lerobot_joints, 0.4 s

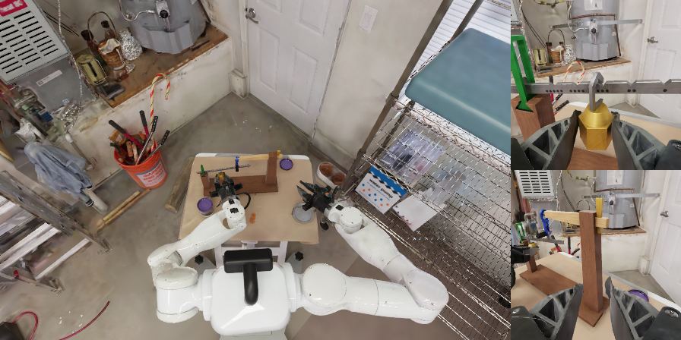R joints -9 10 -15 -123 73 -6 11, 433 -221 238, 75 59 -28, 62 -79 -1, 21. L joints 61 -64 -29 -102 -51 7 78, 529 121 141, 92 29 -26, 30 -95 0, 32. Camera -99 3 1283, 50 -3 -86, -3 -100 2
{"right_j1.pos": -9.3, "right_j2.pos": 9.8, "right_j3.pos": -15.2, "right_j4.pos": -123.5, "right_j5.pos": 73.3, "right_j6.pos": -5.9, "right_j7.pos": 11.1, "right_grip.pos": 25, "left_j1.pos": 61.0, "left_j2.pos": -63.5, "left_j3.pos": -28.9, "left_j4.pos": -102.5, "left_j5.pos": -50.9, "left_j6.pos": 7.2, "left_j7.pos": 78.3, "left_grip.pos": 37}

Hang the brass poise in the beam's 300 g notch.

{"right_j1.pos": -9.3, "right_j2.pos": 9.8, "right_j3.pos": -15.2, "right_j4.pos": -123.5, "right_j5.pos": 73.3, "right_j6.pos": -5.9, "right_j7.pos": 11.1, "right_grip.pos": 25, "left_j1.pos": 60.8, "left_j2.pos": -64.0, "left_j3.pos": -29.0, "left_j4.pos": -101.8, "left_j5.pos": -50.9, "left_j6.pos": 7.1, "left_j7.pos": 78.1, "left_grip.pos": 0}
